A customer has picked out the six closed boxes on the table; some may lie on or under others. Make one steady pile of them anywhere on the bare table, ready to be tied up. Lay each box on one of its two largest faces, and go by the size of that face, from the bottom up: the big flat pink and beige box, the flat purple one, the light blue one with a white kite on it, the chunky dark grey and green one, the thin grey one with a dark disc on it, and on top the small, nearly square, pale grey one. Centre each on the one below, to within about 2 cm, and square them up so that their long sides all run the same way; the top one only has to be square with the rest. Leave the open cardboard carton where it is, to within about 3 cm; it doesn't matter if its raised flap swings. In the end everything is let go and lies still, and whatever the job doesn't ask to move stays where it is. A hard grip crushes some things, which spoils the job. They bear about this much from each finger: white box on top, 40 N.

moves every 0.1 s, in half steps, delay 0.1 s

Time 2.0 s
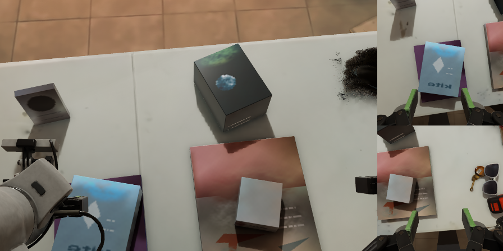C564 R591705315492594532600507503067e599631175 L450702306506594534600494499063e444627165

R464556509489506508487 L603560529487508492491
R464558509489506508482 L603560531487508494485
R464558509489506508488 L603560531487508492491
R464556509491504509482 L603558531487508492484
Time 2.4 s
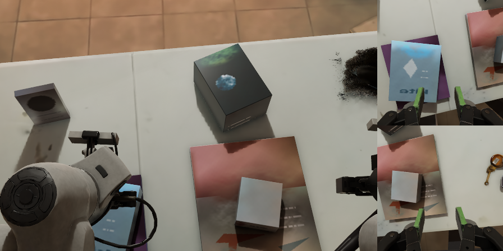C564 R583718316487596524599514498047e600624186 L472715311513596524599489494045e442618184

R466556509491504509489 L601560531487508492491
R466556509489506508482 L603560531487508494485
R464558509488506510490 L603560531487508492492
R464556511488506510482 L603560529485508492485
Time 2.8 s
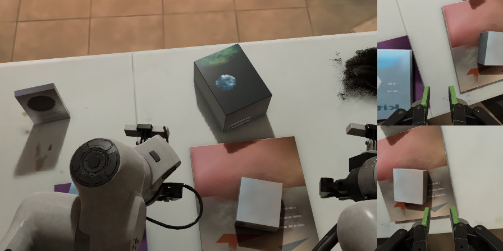C564 R576730317482597516598519492027e600617200 L493728317519597513598483489027e446613208

R464556509489506508490 L601560529485508492491
R464556509489504508482 L605558532487508492484
R462556511490504511491 L605558532487508492491
R470548510491504509486 L589550525489506494488
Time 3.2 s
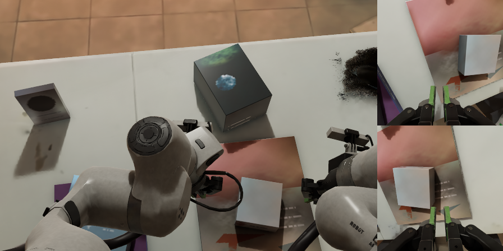C564 R569742318476597508596525487007e599614215 L515742322525597501596476485009e453616231

R476538509493504507495 L573540523491506495495
R481524505495502505493 L548526515492504497493
R487518504 L535520511494502497500
R493510503 L515508506
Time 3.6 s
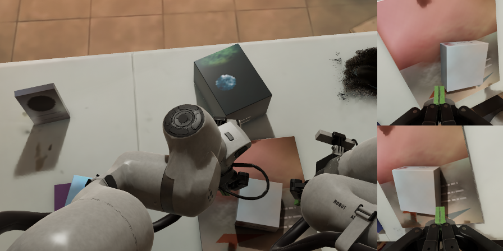C564 R565748319473596505595527484000e598613225 L526748326527596495595472483000e457621243

R497502504 L506502501
hold
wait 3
R500520500 L500518500
R500540500 L500538498
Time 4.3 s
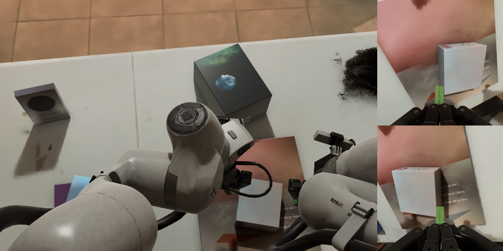C564 R565749319473596505595528484000e596613229 L527749326528596495595472483000e458622247

R500572500 L504570499
R498584502 L508584501
R495568503 L508570501
R493546507 L510546503
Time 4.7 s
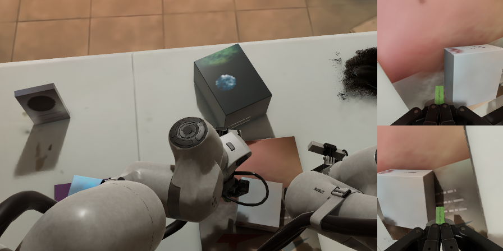C564 R565765318474596505595527484000e591614241 L528765325527596495595472484000e461626253

R493520505 L508518501
R496516501 L506514501
R485508504 L512508500
R475502506 L522504499
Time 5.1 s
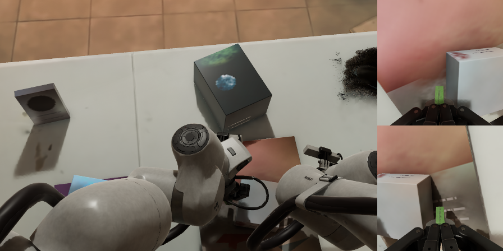C564 R563768319473596505595528484000e587616247 L529768325528596495595472483000e462629256

R473500506 L529500498
R477502505 L527502498
R479500503 L520502499
R479498503 L521500497
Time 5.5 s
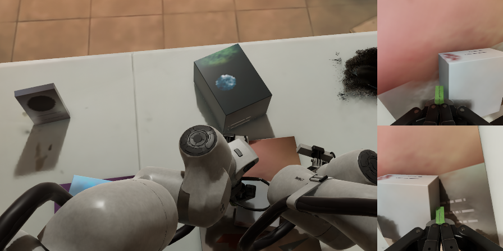C564 R561768320473596505595527484000e586616247 L532768324527596495595473484000e463629256

R479486503 L521488497
R479476503 L521476497
R480458501 L521460497
R480450497 L523452493
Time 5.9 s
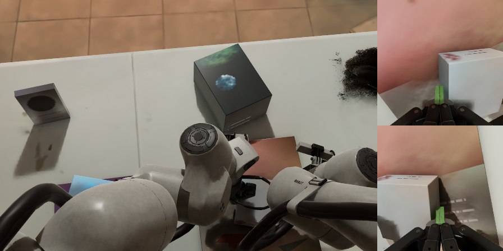C564 R560765321474596506595527484000e588615245 L532764325527596496595473484000e463628255

R480456497 L523460493
R480468497 L521470493
R480482499 L521486493
R480490499 L521492493
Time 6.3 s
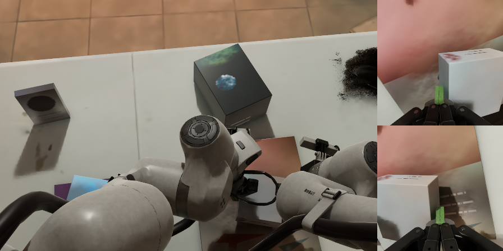C564 R561759320474596505595527484000e591614239 L532759325527596495595473484000e462626251

R480494499 L521496493
R480494499 L521496495
R480494499 L521496495
R480494499 L521496495
R480494499 L521496495
R480494499 L521496495
R468494509 L509496505
R454496522498498502500 L496498514500498498500
R434498539498496502500 L473500530
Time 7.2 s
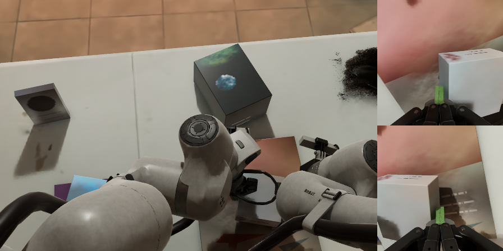C564 R558759322474596505595527484000e590614241 L530759327527596496595473484000e461626252

R422500549498494502500 L464500539498496498500
R408502561500494502500 L450502553498494498500
R399502570500494502500 L441502560
R392504573498494502500 L434504565500496498500
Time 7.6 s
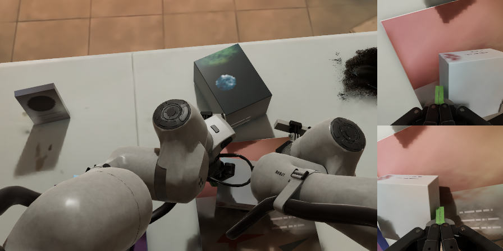C564 R544760334474596504596527488000e582618251 L515760338526596497596473488000e457627255

R392504571498494502500 L436504563498494498500
R396502572500494502500 L440504564498494498500
R396502572500494502500 L438504564498494498500
R394502571498492502500 L438504564500496498500
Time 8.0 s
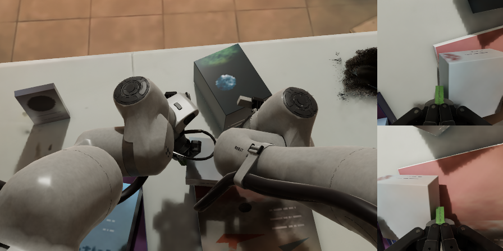C564 R525761350473596503596527493000e573625263 L496761352526596498596474494000e452630261

R394504571498492502500 L438504564500496498500
R394504571500494502500 L438504566499494496500
R393504569500494502500 L438506566499496496500
R393510569498494502500 L438510566498496498500
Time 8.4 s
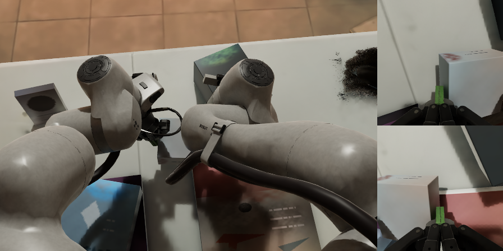C564 R507763365473596501596527498000e564636274 L478762365527596500596473498000e447635267

R397514570498494502500 L440516566498494498500
R411522558500494502500 L455522556
R423526545 L467526546499498496500
R446526526 L490528527
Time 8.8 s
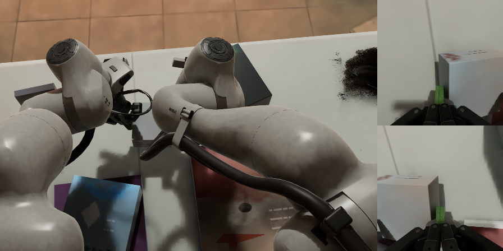C564 R492768378474596500596526501000e557649283 L463767377527596500596473502000e443642274

R457526516500498502500 L501528518
R469518504 L515522508
R473512502 L518516505
R478506499 L518510503
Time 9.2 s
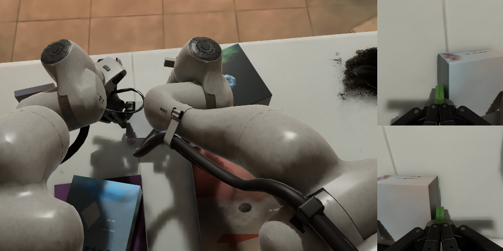C564 R490773380474597499597526502000e554656286 L460772379527596500596473502000e441646278

R480504497 L516508502
R482502497 L518504501
R482502497 L518502501
R482502497 L518502501
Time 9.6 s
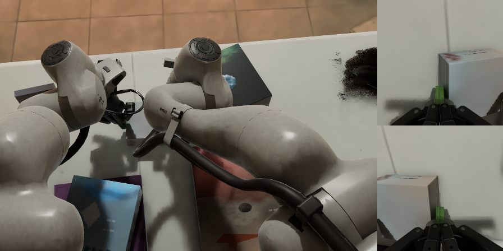C564 R490773380474597499597526502000e554656286 L460773379527596500596473502000e441647278

R482502497 L518502501
R482502497 L518502501
R482502497 L518502501
R482502497 L518502501
R482502497 L518502501
R500502498 L500502500
R520502499 L482502501
R521482495 L480482499
R513458494 L484462498
R496432475502490500514 L489434480504512501514
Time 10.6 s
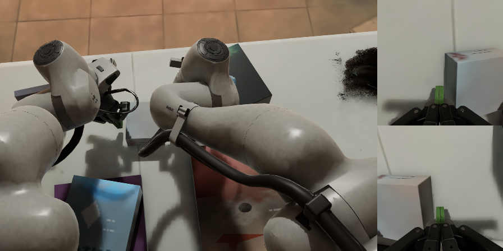C564 R492770380472596500596528502000e557652284 L457769379528596500596472502000e439644276

R500426460504482499506 L479426465506524501506
R495432422512464500518 L456432431512546498517
R489440395516450500509 L444442411517564496508
R482466378520448501526 L440466396519568497526
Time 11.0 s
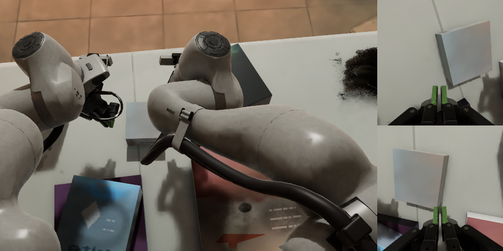C564 R490755366473596500592526530017e560639276 L449755367529596499591473468019e436633265

R481480384520448499517 L448480399521570497516
R482492388520448499528 L454492402521570495529
R480492388518446501521 L450494402519568495520
R482490388518448501526 L450490404519568497525
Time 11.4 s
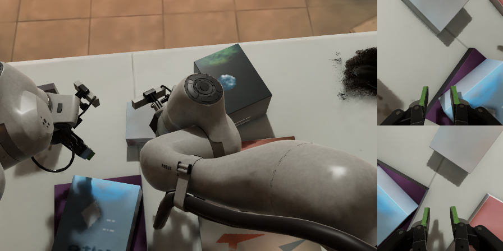C564 R485752342472596502571519568045e565628263 L438752346530595498560479423048e433623250

R482492390520448501517 L451490404519568497515
R480492390520448501528 L453492404519568497528
R478492390518448501522 L451492404519568497519
R483490409516456500522 L459492419517558496524
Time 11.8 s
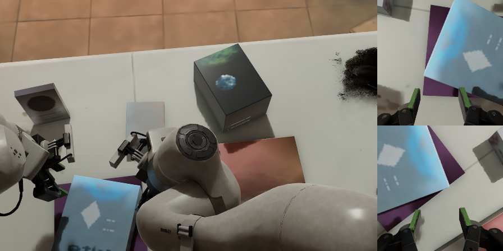C564 R480750318470595504538508592072e568622253 L428750326530595495512491401070e434617237

R487492423514464500513 L466492432515548496517
R493498448510474499513 L476496454510534498512
R493498463506482499508 L483498465506524499500
R498498486504492501500 L492498485502512498500
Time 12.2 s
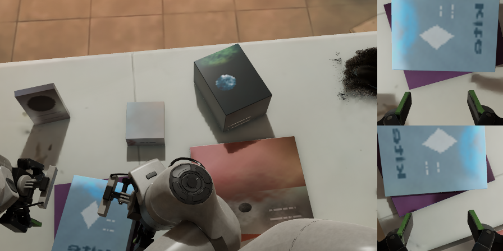C564 R477749306470595505517501598091e570619247 L422749315530595495484500401091e436615230

R501498494 L497500495
hold
hold
hold
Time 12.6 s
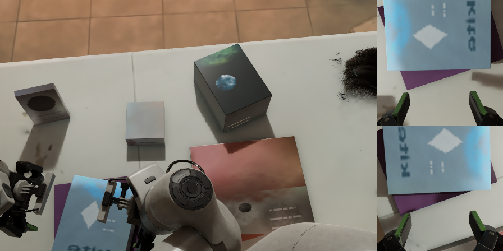C564 R477749305469595505517500599090e570619246 L422749314531595495483500401091e437615229

hold
hold
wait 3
R496520501 L502520498
R494540501 L506540499
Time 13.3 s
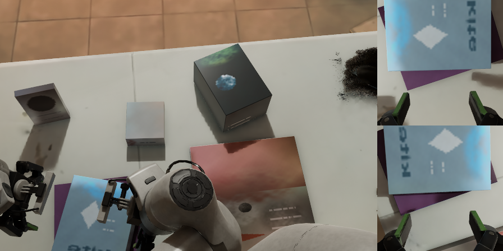C564 R477750305469595505517500599090e569620248 L422750314531595494483500401091e436615231

R488572502 L510570499
R483586506 L514584500
R483570506 L512570500
R487548506 L508548501
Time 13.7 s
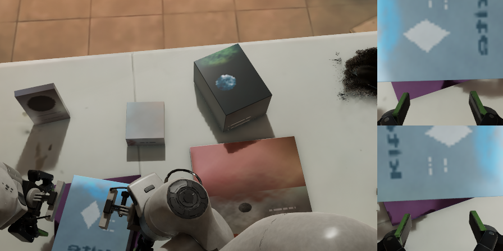C564 R475766305469595505517500598090e563625255 L425765314531595494483499401091e432618239

R491522505 L504520501
R493516503 L502514498
R485510504 L510508498
R477504507 L521504495
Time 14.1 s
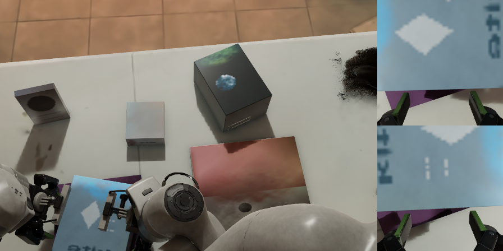C564 R474769305469595505517500599090e559628258 L426769314531595494483500401091e431619242

R471502506 L527500496
R475504506 L525498494
R477502507 L521496495
R475500506 L525496494
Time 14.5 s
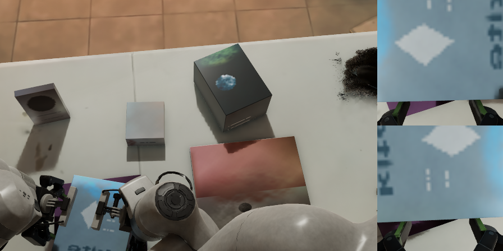C564 R471769306470595505517501599090e558629258 L428769313530595495483500401091e432619242

R477492507 L523490493
R477484507 L523482493
R477480505 L523480493
R477478503 L524484491
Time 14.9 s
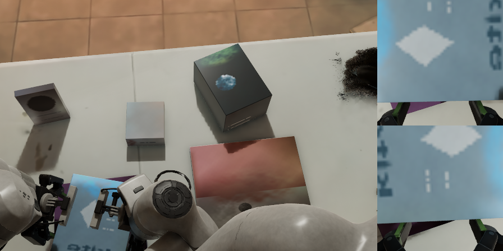C564 R471768306471595504517501599090e558628258 L428766314530595496483501401091e433618240

R477482503 L524494491
R477488503 L524498491
R477490505 L524500491
R477490505 L524500491
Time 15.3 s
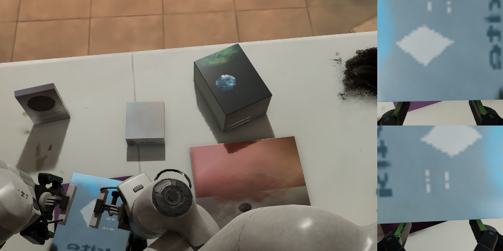C564 R471767306471596504517501599090e559628258 L428765314530595496483501401091e434617238

R475490504 L524500491
R475490504 L524500491
R475490504 L524500491
R475490504 L524500491
R477490507502492502500 L522498485496494497500
R476488509502486502500 L521498479496486497500
R478490513501476504500 L521498469498476498500
R478494513501470504500 L521498465498472498500
R476500511499472504500 L523504467498472498500
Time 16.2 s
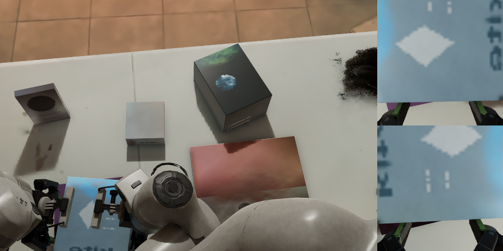C564 R472766308471596500501500600090e560628260 L428765309531595500500500400091e435616236

R473502508499476504500 L522506473498476500500
R473506504499484504500 L523512483500486500500
R475510502499490504500 L524514489500492498500
R478508499 L521512497
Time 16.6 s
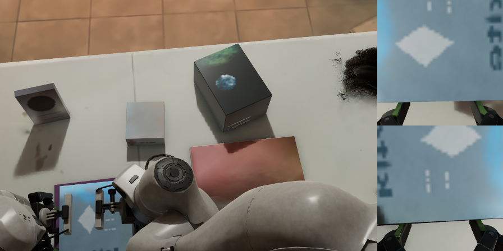C564 R472769310471596496488501599090e561630264 L429767305529595504513501401091e436616233

R480506499 L516512498
R480504497 L516504500
R482504497 L518502501
R480502497 L518500501
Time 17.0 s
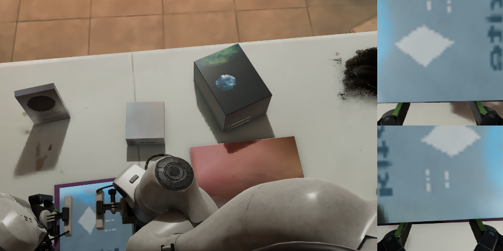C564 R471769310470595496487501599090e562630265 L428769305530595505513501401091e435616235

R480502497 L518500501
R482502497 L518500501
R480502497 L518500501
R480502497 L518500501
R480502497 L518500501
R504502501 L494500497
R526500504 L473498494
R556516506 L443514490
R575530509 L425530489
R540542504 L458546494
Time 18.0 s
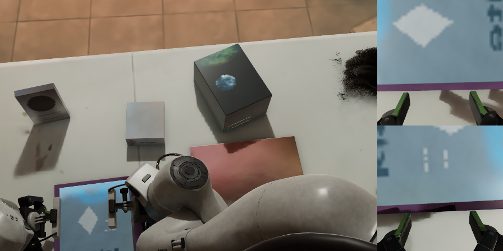C564 R481772311470595496487501599090e564631267 L419772303531595504513500401091e432617237

R500544500 L495544503
R480534497 L514530504
R492524503 L504518503
R490508502 L508506501
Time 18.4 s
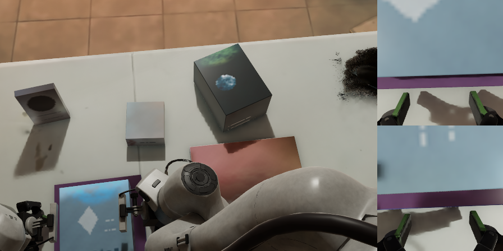C564 R481779311469595496487501599090e563633271 L419779303531595504513500401091e428620244

R476504498 L520502503
R470504498 L526500504
R476504500 L524500502
R476502500 L524498502
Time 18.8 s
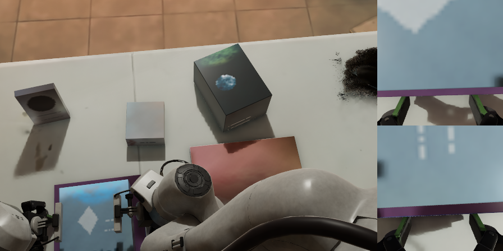C564 R478779310469595495487501599090e561634271 L421779304531595504513500401091e429621244

R474500500 L526496502
R476492500 L522488501
R476482500 L522478501
R476466497 L524464500
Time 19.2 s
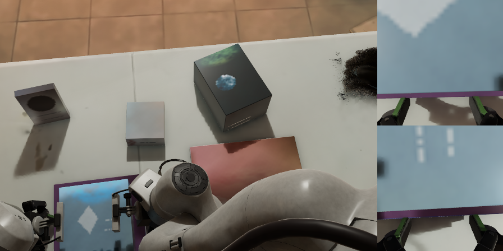C564 R478778311470595496487501599090e561633269 L422777304529595505513501401091e430619242

R477450495 L525454498
R479452495 L525458498
R477460495 L525466498
R477478495 L523484497
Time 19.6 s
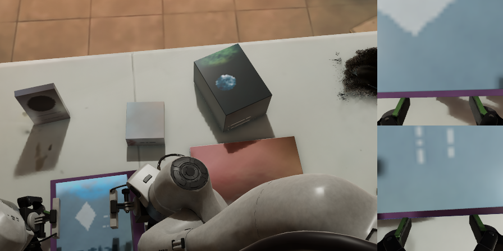C564 R478771311471595496487501599090e563630266 L422770304530595505513501401091e433617236

R475488494 L523492497
R477494495 L523498497
R477494495 L522498499
R476492497 L522498499
R474492496 L522498499
R474492496 L522498499
R474492496 L522498499
R490492499 L542496504
R504490503 L560496507
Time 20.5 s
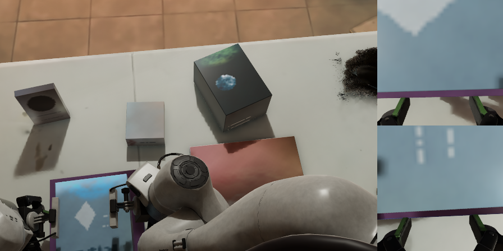C564 R479770311471596495487501599090e565629265 L422769304530595505513501401091e434616235

R533488509 L587494513
R547486511 L601494515
R569484514 L622492520
R578484518 L634492522
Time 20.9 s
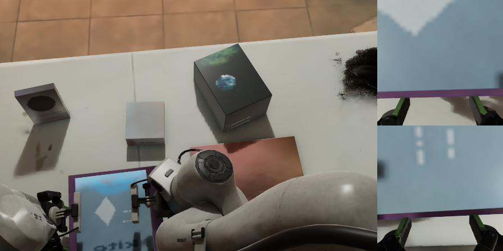C564 R494770314471596495488501599090e572626264 L438768308530595505513501401091e438616235

R584482518 L640490523
R582484518501500504500 L636490524498502498500
R582484518 L636492524
R582484520 L636494524
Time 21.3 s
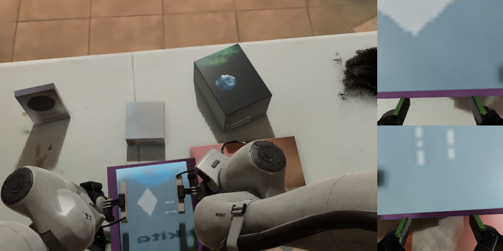C564 R519768319470595496488500599090e582621260 L462767313530595504512501401091e444617237

R582484520 L636494524
R580484520 L636492526
R582486520499500504500 L636492524
R582488520 L638490524
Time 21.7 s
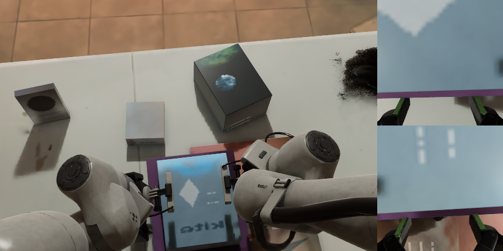C564 R543767324470595497489500599090e588618255 L486766318530595504512500401091e448619243

R582492520 L636496524
R582498522 L636500526498502498500
R564508520 L618510523
R546516517498500502500 L600516519
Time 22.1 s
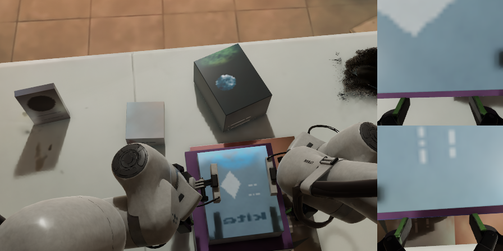C564 R566767328470595498489499599090e593618255 L509768323530595503511499401091e453623251

R513526510 L569522512
R499528506 L555522508
R483522504 L538516506
R477516503 L534508503
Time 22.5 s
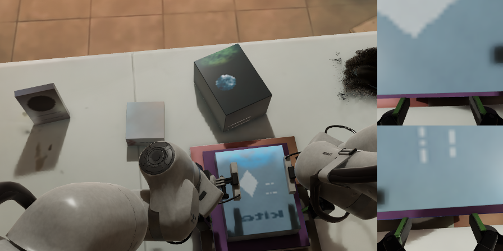C564 R572773330470595498490499599090e596620259 L516774324530595503511499401091e456628257

R476510500 L526504500
R478508501 L524504500
R478506501 L524502502
R478506501 L524500502
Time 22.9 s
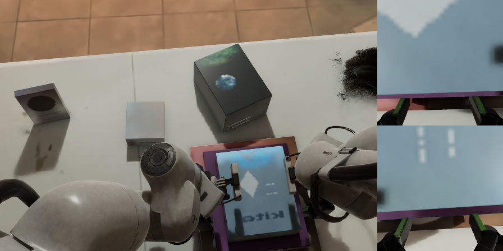C564 R572774330470595498490499599090e597621261 L516774324530595503511499401091e456629258

R478506501 L524500500
R478506501 L524500500
R478504501 L524500500
R478504501 L524500500
R478504499 L524500500
R478504499 L524500500
R496504501 L506500499
R516504504 L486500496
R516486504 L486482496
R512464504 L488462498
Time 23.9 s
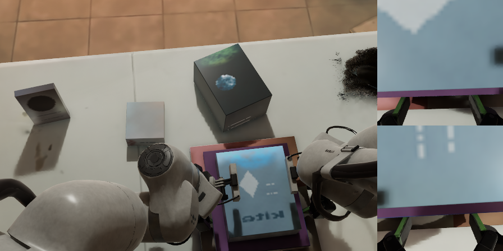C564 R575774330469595497490500599090e597620259 L514774324531595503511499401091e455627256

R499430506 L497426504
R499412510500498500500 L493410505
R497398536502494502500 L488398527504496501500
R495394560503492505500 L487396545506492501500
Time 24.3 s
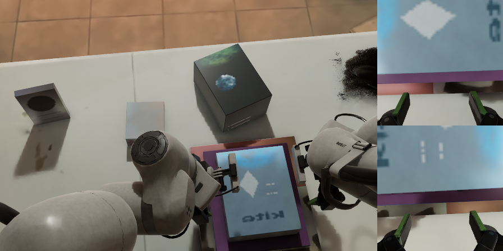C564 R574756334469595498487498599090e594616251 L513756327531595505512501401091e453622247

R486420595503490505500 L491422574508490501500
R479450612505486505500 L489448589508488501500
R471484627507486507500 L491482604510486501500
R471496631507486507500 L496496607512486500500
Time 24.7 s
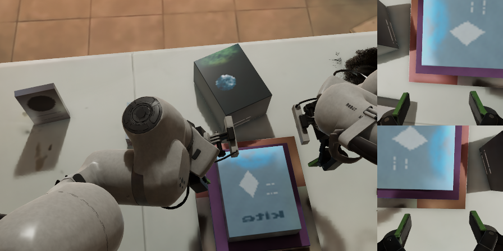C564 R569743356465594500479492597090e596619256 L511743345530594514521508402091e452621246

R471500629507484507500 L500502607512486500500
R469502631507484507500 L498502607512486500500
R471502631507484507500 L498498607512486502500
R471502631507484505500 L498500607512486502500
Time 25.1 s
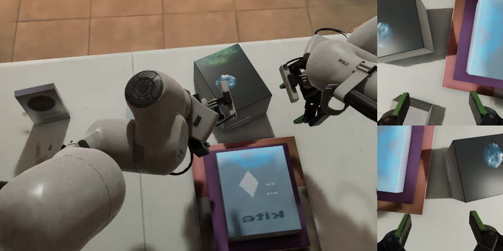C564 R563743383459591502468483593090e601630275 L511743368529592525531516406091e453628258

R469504629507486505500 L501504605512486502500
R469506627507486505500 L500504607512486500500
R477510604506488503500 L501506587510488501500
R482512582504490503500 L500506569508492501500
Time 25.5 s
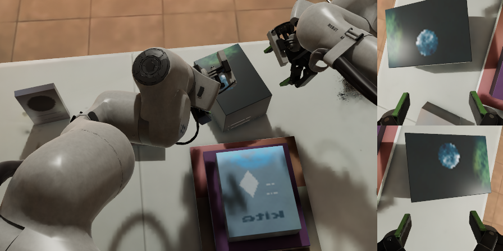C564 R556744409455589504460476589090e602646291 L511744389526590535540523411091e456636268

R490514551502494500500 L500510540504494501500
R495518534502496500500 L498512528
R500514514 L500508512
R499506504 L501500504
